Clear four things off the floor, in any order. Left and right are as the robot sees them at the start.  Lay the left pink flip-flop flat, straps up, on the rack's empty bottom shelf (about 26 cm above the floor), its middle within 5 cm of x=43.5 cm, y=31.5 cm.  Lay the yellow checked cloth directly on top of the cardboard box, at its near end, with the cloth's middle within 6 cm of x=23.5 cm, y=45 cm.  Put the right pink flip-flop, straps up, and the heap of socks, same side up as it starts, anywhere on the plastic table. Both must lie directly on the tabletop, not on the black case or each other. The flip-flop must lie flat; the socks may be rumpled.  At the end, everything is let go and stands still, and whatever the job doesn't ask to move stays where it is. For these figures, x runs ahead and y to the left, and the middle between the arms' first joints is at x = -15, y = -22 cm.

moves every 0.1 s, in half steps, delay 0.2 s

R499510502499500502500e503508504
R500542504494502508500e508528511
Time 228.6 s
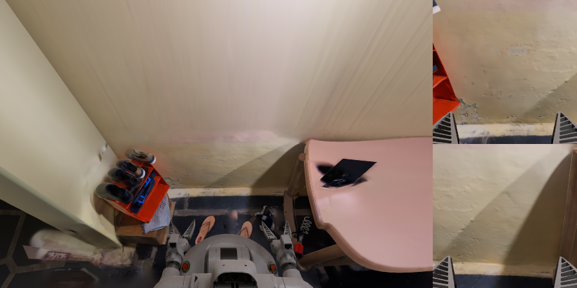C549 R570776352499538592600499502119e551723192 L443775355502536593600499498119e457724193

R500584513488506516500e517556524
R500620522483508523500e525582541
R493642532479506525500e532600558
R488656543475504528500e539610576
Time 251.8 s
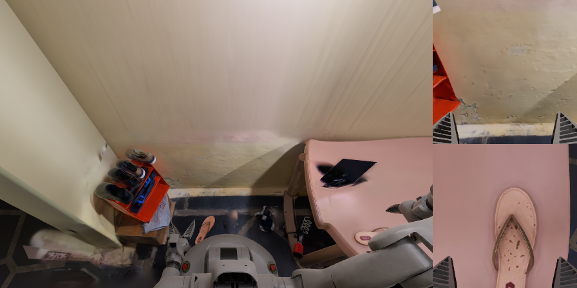C549 R676708320520598506509504400118e598619267 L443775355502536593600499498119e457724193

hold
hold
hold
hold
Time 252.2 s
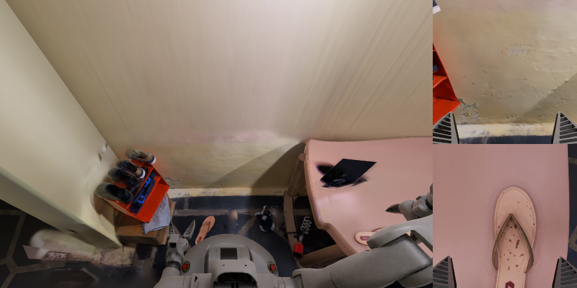C549 R675708320519598505509504400119e598619268 L443775355502536593600499498119e457724193

hold
R493496514498496499500e495498506
R471488552497486496500e484492524
R436480607496472494500e467486546
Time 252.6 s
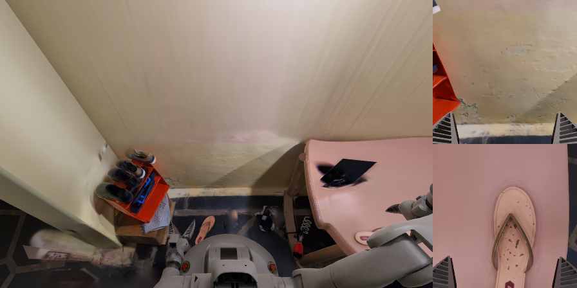C549 R675708320519598505509503400119e598619268 L443775355502536593600499498119e457724193

R396482648495460493500e452484568
R357498669489450490500e437486585
R320522669484444492500e424492599
R293550651477442493500e416502606
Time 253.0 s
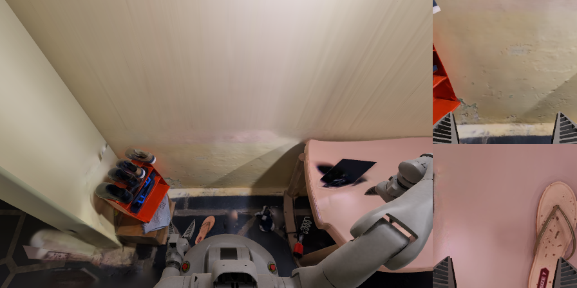C549 R664704339522597506526500403119e593617276 L443775355502536593600499498119e457724193

R273582622473440496500e412514606
R272606579468442498500e409524598
R286616540467448500500e414532587
R316612505469456501500e422534571
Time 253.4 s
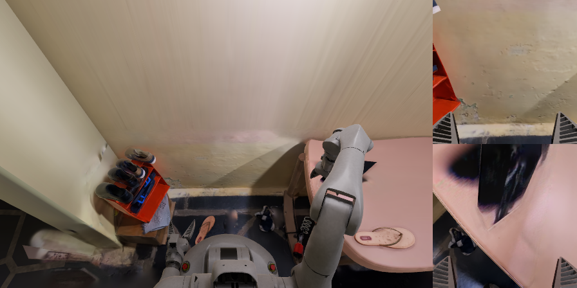C549 R616715373523597502567485427119e575618298 L443775355502536593600499498119e457724193

R363592486476466500500e439528549
R417560485485480499500e462518528
R471526491494492499500e483508512
R496506498
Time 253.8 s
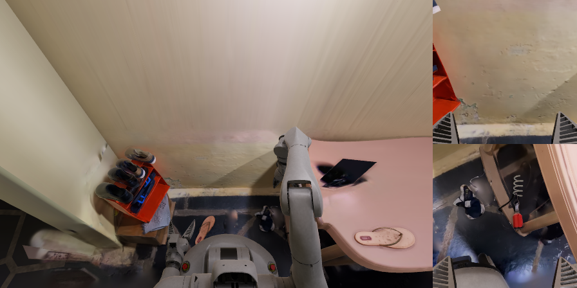C549 R582735375523597490584475452119e562623311 L443775355502536593600499498119e457724193

hold
hold
hold
R503508504e500504504
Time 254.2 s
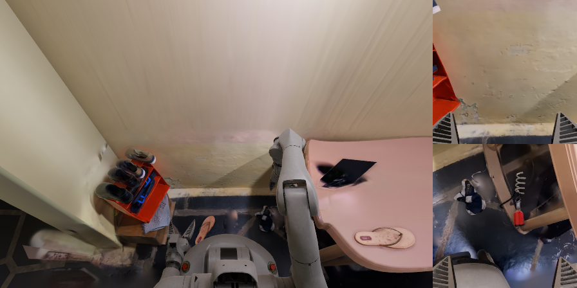C549 R580737375524597489585474454119e560624313 L443775355502536593600499498119e457724193

R507530517502504501500e501512516
R514562536504508500500e503524535
R526594552508512497500e505540551
R535622566510512498500e505556564
R549648574512512497500e507572574
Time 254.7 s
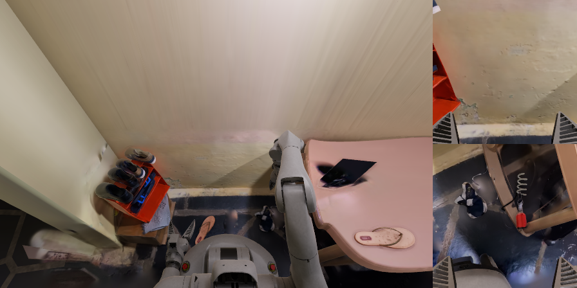C549 R582745379523597490584475451119e561628317 L443775355502536593600499498119e457724193

R559672577516508494500e509588579
R570690576517504493500e509602579
R577700570518498491500e509618578
R577710561518490491500e510632571
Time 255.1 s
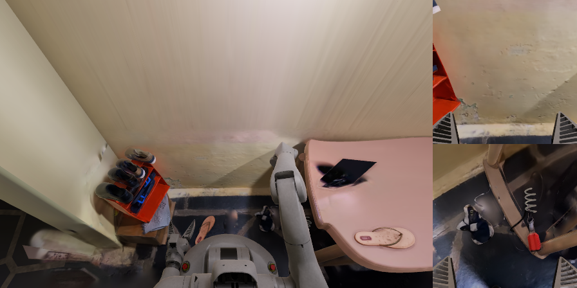C549 R591774395525597499579479443119e562642331 L443775355502536593600499498119e457724193

R571712547517482493500e510642562
R559712530516476494500e510648549
R539708512515468496500e510652536
R517702493513462500500e508652521
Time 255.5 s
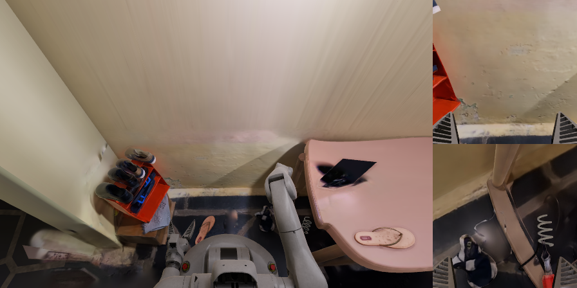C549 R606813408529594515583483447119e564667343 L443775355502536593600499498119e457724193

R494690471509458504500e507648508
R473678449503456508500e509640495
R455660432501456512500e507628486
R445640420500458513500e506614478
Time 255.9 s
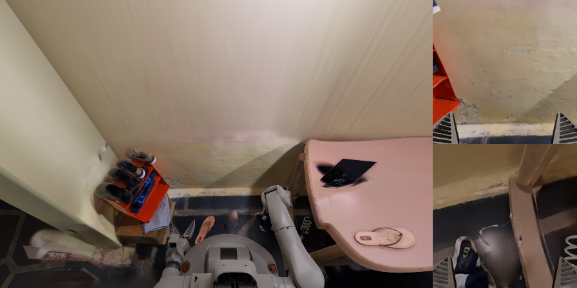C549 R608846409524593530593487466119e565692348 L443775355502536593600499498119e457724193

R441618414498464513500e505596476
R446592419497470512500e505576476
R458566435497476510500e505556480
R474538461499486506500e502534487
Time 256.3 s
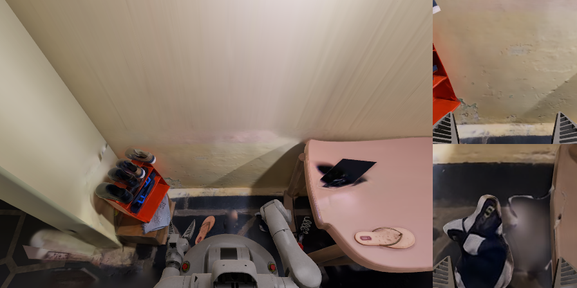C549 R598874395506594534600496494119e566714344 L443775355502536593600499498119e457724193

R490516484499494502500e501514494
R496502498
R498498504
R498498504
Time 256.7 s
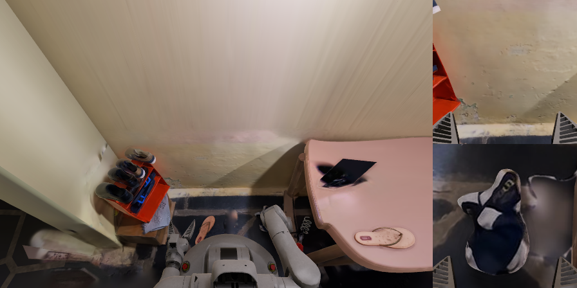C549 R593883386498594533600500505119e567722342 L443775355502536593600499498119e457724193

R498498504
R498498504
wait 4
R496526503504498500460
R494554504508496502460
R494576495506498501460
R496582489504500500460
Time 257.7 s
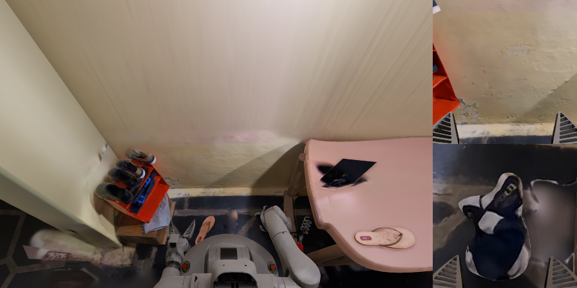C549 R592883388498594535600500506101e567723341 L443775355502536593600499498119e457724193

R498556486502500501460
R502550481499502502478
R505552489497502501494
R508538469496504500500
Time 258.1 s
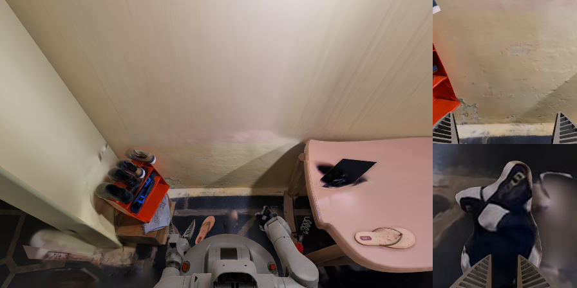C549 R590897388497592539600500508024e573737333 L443775355502536593600499498119e457724193

R511520445491508500500
R510510434488510501500
R503504442490510502500
R504502444491512500500
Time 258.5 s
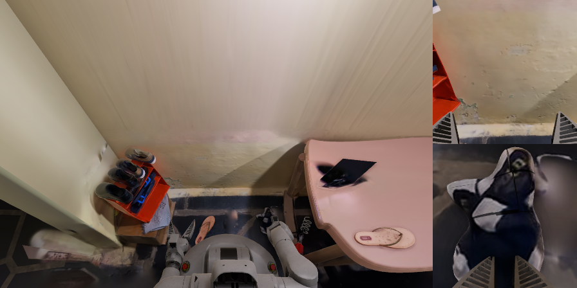C549 R592902383498593536600500505020e575742329 L443775355502536593600499498119e457724193

R504500444491512500500
R506500445490512502500
R507500448492512503500
R507500448493512501500
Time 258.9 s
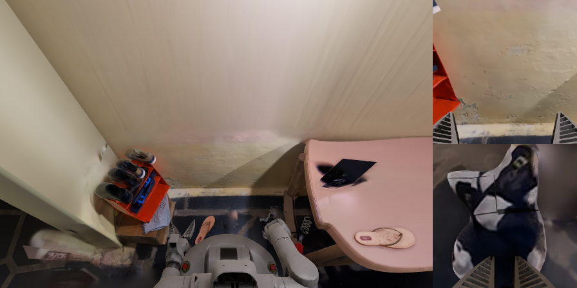C549 R593903373501595531600500499020e573739331 L443775355502536593600499498119e457724193

R506500445491510500500
R504500451493510501500e508490506
R505500453493510501500e512490503
R513478473496506500540
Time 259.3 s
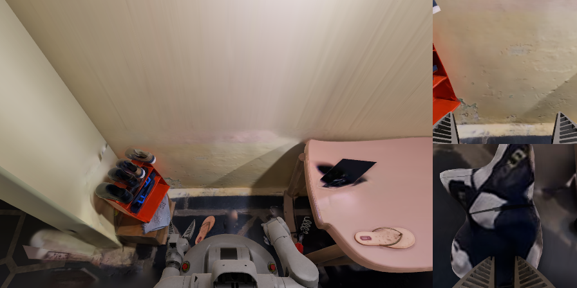C549 R595903361502597524600500491020e572737333 L443775355502536593600499498119e457724193

R507458490498504499540
R499436511502500501540
R496424522504498502540
R502426537506498501540
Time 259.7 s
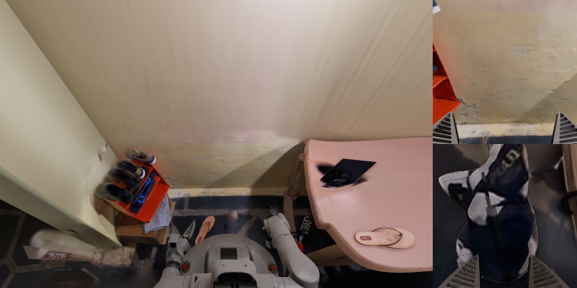C549 R596898355503598521599500487061e572731336 L443775355502536593600499498119e457724193

R504434546507496499536
R504460533505498498521
R499484515503498499509
R498498504
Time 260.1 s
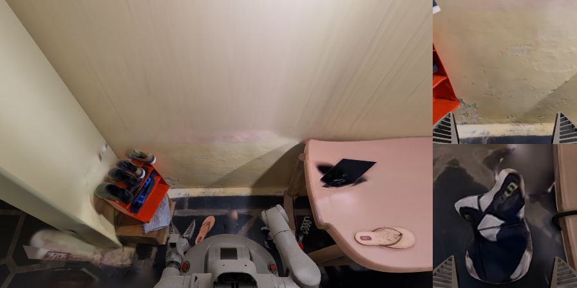C549 R597885360503597524599500489114e568721342 L443775355502536593600499498119e457724193

Re509498500
Re511498501
R503498504
hold
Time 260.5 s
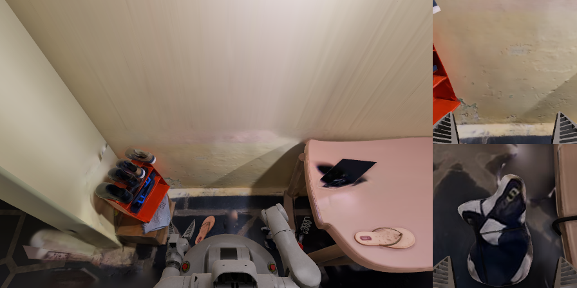C549 R596884361503597525599500490119e568720342 L443775355502536593600499498119e457724193

hold
hold
hold
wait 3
R497520521500492500500
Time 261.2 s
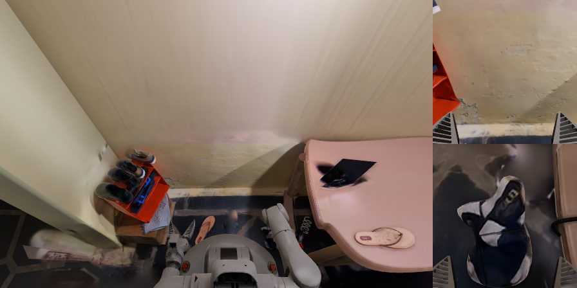C549 R597884362503597525599500490119e569720342 L443775355502536593600499498119e457724193

R493540543497482501500
R495554544496478500500
R494560537496480500500
R496546518496486500500
R498546504496492500500
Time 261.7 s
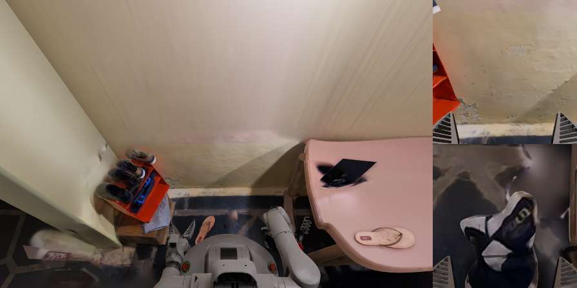C549 R595889371500597525600500500119e571724340 L443775355502536593600499498119e457724193

R501548498497494501500e509554467
R501548494e509556462
R489546486496496503500
R493538486
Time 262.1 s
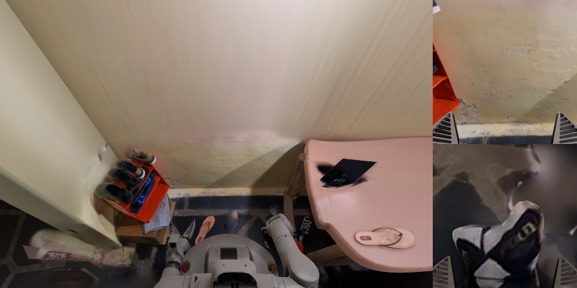C549 R595898377498597525600500508119e575735334 L443775355502536593600499498119e457724193

R504530487
R505524485
R504520487
R504518487
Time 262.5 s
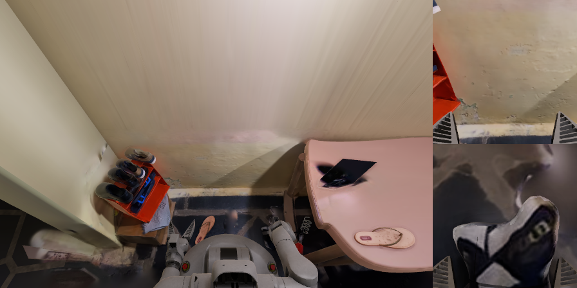C549 R594904377497597524600501510119e578742328 L443775355502536593600499498119e457724193

R503516488e504520482
R503516488e505520480
R491520482
R494516484
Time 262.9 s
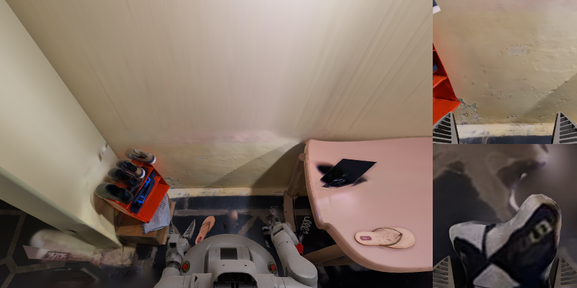C549 R596906377498597524600500510119e580745325 L443775355502536593600499498119e457724193

R502510486
R502506487
R501506489
R501504489
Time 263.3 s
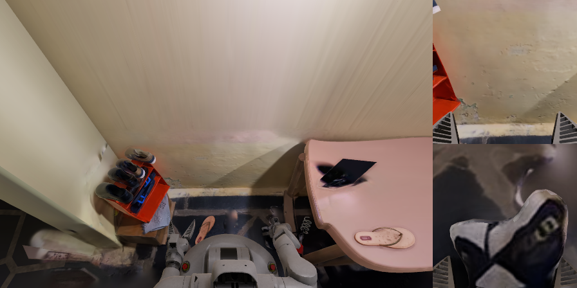C549 R594908376497597524599501510119e582747322 L443775355502536593600499498119e457724193

R501504489
R498502495
R496500503
hold
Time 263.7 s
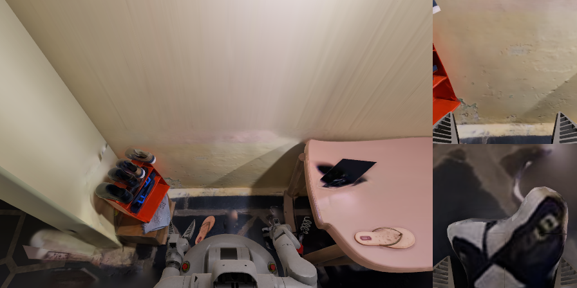C549 R595909374497597523600501509119e582748322 L443775355502536593600499498119e457724193

hold
R502502496
hold
hold
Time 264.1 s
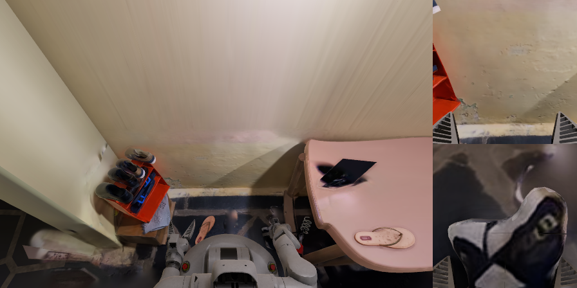C549 R594909375497597523600501510119e582748322 L443775355502536593600499498119e457724193

hold
hold
R501500498498500499495
R500500500498500499495
R500500500501500498494
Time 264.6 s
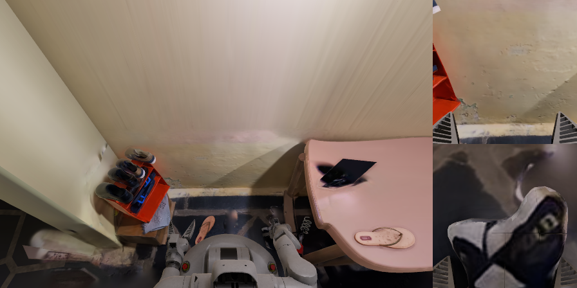C549 R594909375497597523600501510119e582748321 L443775355502536593600499498119e457724193

R501500498501500498494e493496505
R497496505500500500494
R502496510502500501494
R503498504500500500494
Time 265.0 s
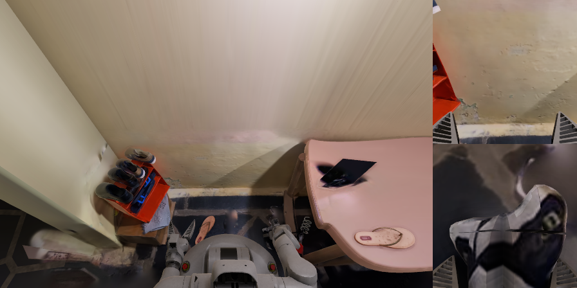C549 R594910373498597522600500509110e582748322 L443775355502536593600499498119e457724193

R499502497500500500494
R497502496500500500494
R499502497500500500494
R498498504500500500494
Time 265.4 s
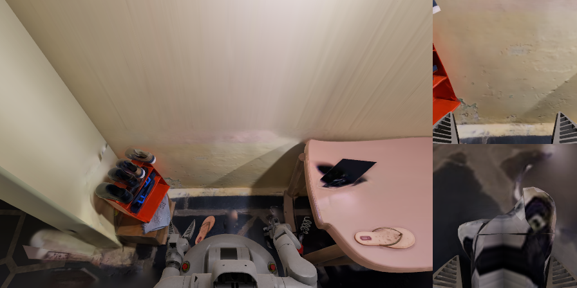C549 R595909375498597523600500509099e583748321 L443775355502536593600499498119e457724193

R500498504500500500494
R500500500500500500494
R500500500500500500494e494500504
R501500498500500500494
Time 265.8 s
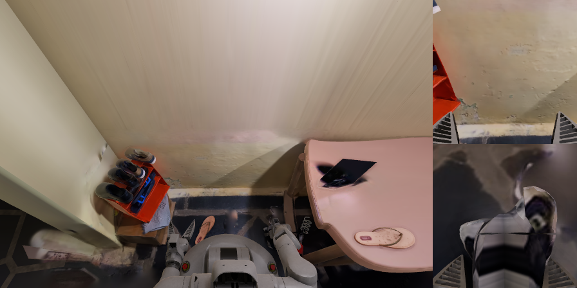C549 R594909375498597523600500509091e583748321 L443775355502536593600499498119e457724193

R494504495499500502494
R498502495499500502494
R501500498500500500494
R501500498500500500494
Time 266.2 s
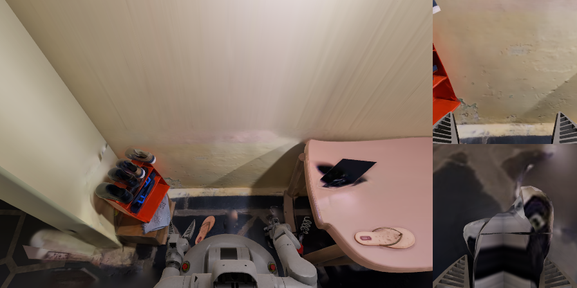C549 R594909375497597523600501509081e582748321 L443775355502536593600499498119e457724193

R499498506501500498494
R501498507500500500494
R499498506502500501494
R504500495500500500494e496498503
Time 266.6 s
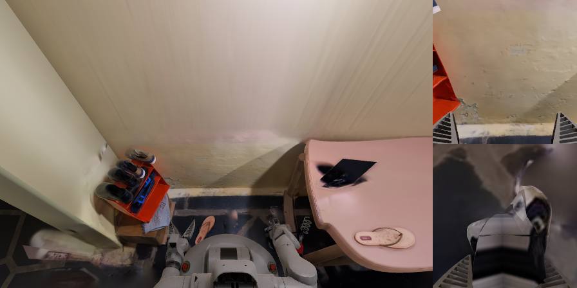C549 R594909375497597523600501509072e582748322 L443775355502536593600499498119e457724193

R499500497500500500494
R497498507500500500495
R498500504500500500495
R503502495500500500507
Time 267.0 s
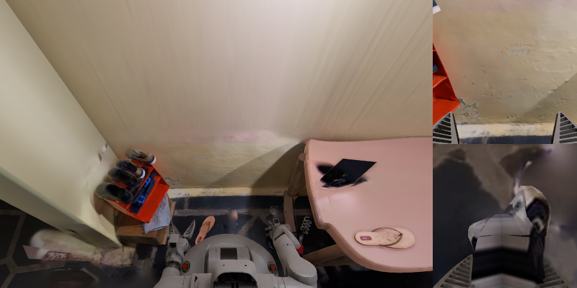C549 R595909375497597523600501509069e582748322 L443775355502536593600499498119e457724193

R503504490
hold
R497498505
R498498504
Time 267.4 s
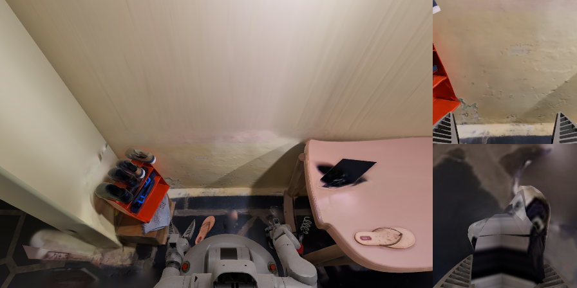C549 R595909374498597523600500509069e582748321 L443775355502536593600499498119e457724193

hold
hold
hold
R496478503
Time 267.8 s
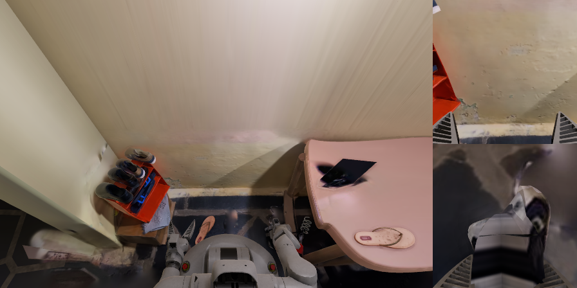C549 R595909374497597523600500509069e581747322 L443775355502536593600499498119e457724193

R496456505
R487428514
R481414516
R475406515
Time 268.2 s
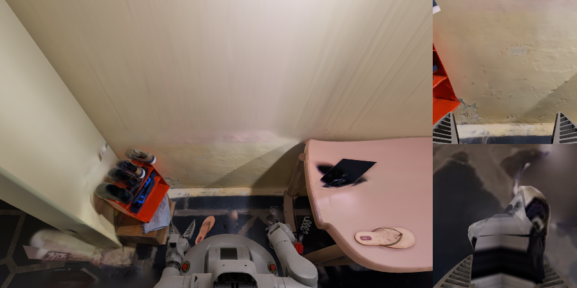C549 R595904373497597522600501509069e575741329 L443775355502536593600499498119e457724193

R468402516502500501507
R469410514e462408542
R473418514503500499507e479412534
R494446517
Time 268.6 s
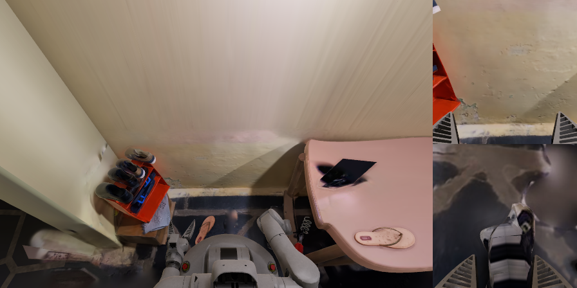C549 R590889373497598522600501509065e562727340 L443775355502536593600499498119e457724193

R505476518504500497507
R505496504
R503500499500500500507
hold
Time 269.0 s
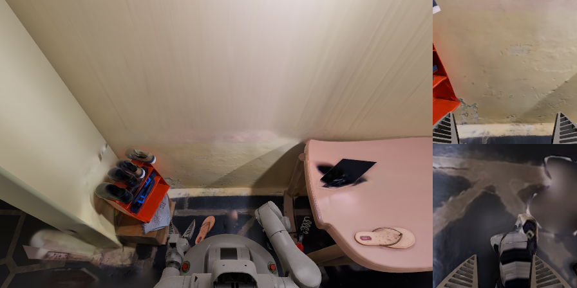C549 R586879375497597523600501509060e560716344 L443775355502536593600499498119e457724193

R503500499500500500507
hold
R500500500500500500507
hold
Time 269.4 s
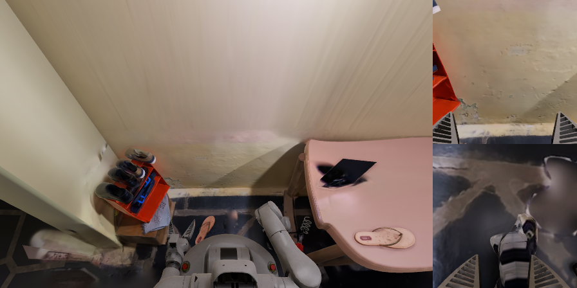C549 R587879375497597523600501509057e560716344 L443775355502536593600499498119e457724193

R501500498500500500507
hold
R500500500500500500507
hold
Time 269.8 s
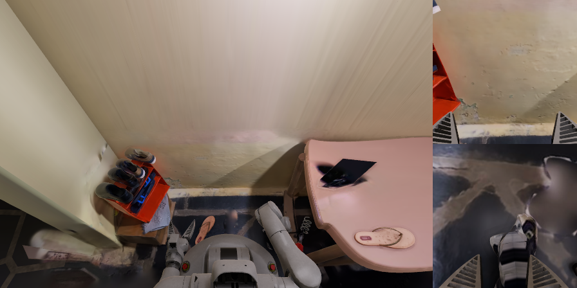C549 R587879375497597523600501509053e560716344 L443775355502536593600499498119e457724193

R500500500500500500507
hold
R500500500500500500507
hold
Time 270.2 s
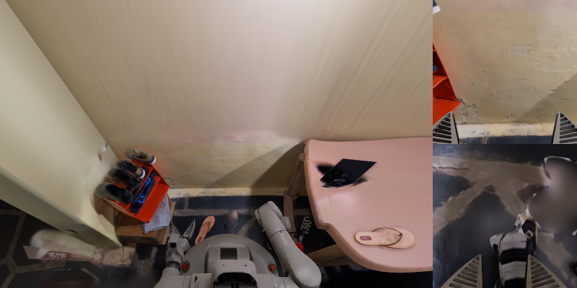C549 R587879375497597523600501509050e560716344 L443775355502536593600499498119e457724193

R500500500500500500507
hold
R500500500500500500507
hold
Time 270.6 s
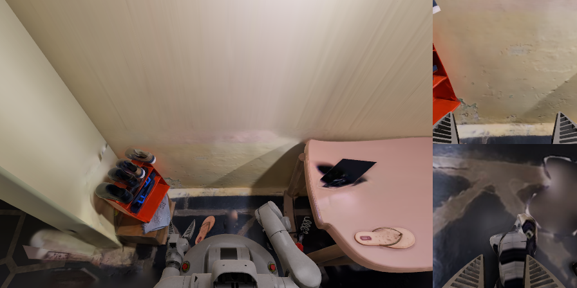C549 R587879375497597523600501509046e560716344 L443775355502536593600499498119e457724193

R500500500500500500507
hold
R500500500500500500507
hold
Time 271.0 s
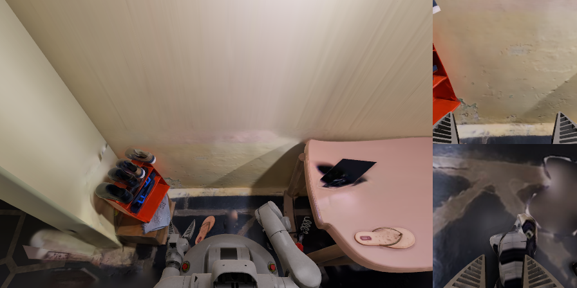C549 R587879375497597523600501509042e560716344 L443775355502536593600499498119e457724193

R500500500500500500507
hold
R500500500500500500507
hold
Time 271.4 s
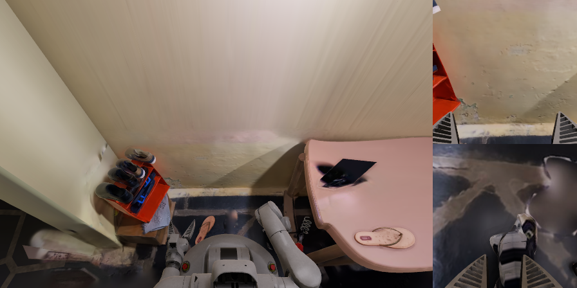C549 R587879375497597523600501509038e560716344 L443775355502536593600499498119e457724193

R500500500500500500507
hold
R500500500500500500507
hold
